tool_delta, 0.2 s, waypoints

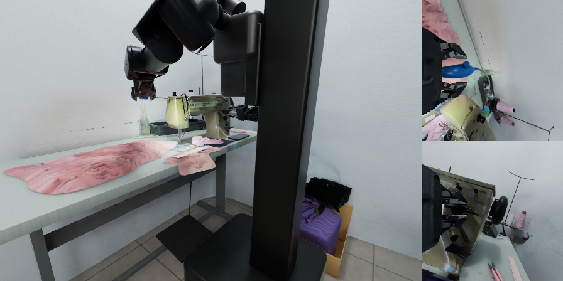R 115 134 1233, -73 0 68, 23 94 24, 27. L -312 39 937, -34 44 83, 93 0 38, 60. Camera 298, 0 25 97, 100 0 0

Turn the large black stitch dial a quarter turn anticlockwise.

R499500499500500495493 L500500500500500500499
